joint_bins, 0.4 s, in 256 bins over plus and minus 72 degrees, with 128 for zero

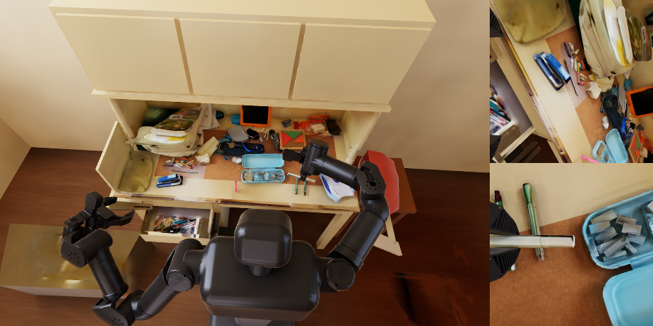R joints 78 -143 -70 -91 -40 61 51, 532 -217 55, 6 1 -100, 97 -25 5, 13. L joints 25 35 74 -123 3 49 -97, 265 541 210, 70 -40 -59, -51 -86 -2, 94. Camera -194 37 1278, 54 3 -84, 6 -100 1

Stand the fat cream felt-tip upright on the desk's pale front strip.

153 147 82 98 88 151 57 0 128 128 128 128 128 128 128 255
